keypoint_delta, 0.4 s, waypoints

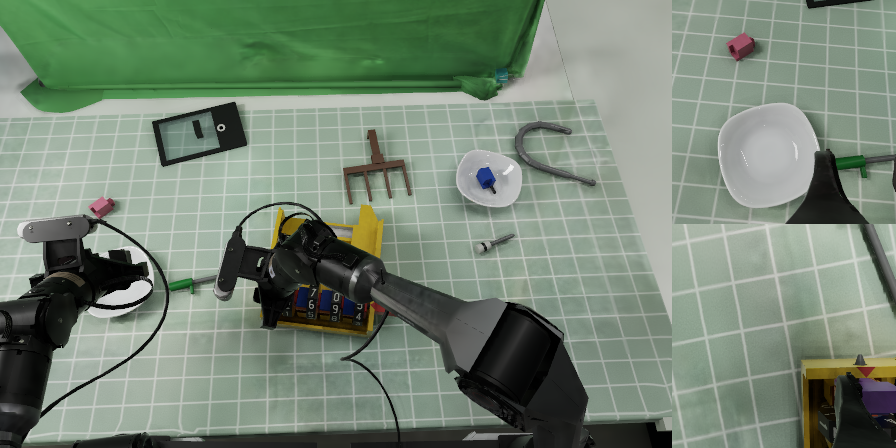R -112 760 249, -35 93 6, 14 -2 99, 26. L -327 664 266, -7 77 64, 99 0 12, 38. Camera 860, 0 90 44, 100 0 0

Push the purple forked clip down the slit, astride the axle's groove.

R502506515504500523497501472 L500500500504500501496500499
